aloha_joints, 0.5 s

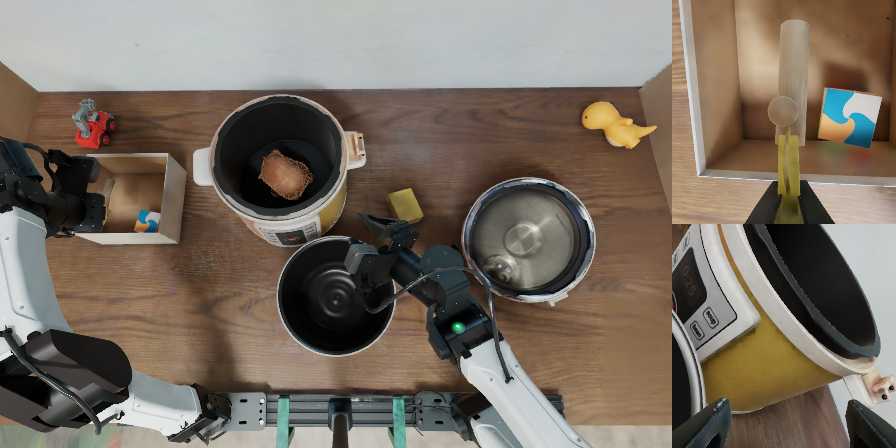R joints 26 70 35 17 -19 -54, 327 -36 220, 67 67 -31, 64 -31 71, 55. L joints 30 111 101 -63 1 33, 376 473 175, 26 15 -95, -1 -99 -16, 8. Camera 156 0 858, 27 1 -96, 0 -100 -1
[0.523, 1.934, 1.767, -1.102, 0.011, 0.577, 0.09, 0.455, 1.228, 0.606, 0.293, -0.328, -0.943, 0.60]

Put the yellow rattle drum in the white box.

[0.557, 2.132, 1.907, -1.039, -0.088, 0.565, 0.03, 0.294, 1.271, 0.694, 0.168, -0.389, -0.682, 0.71]
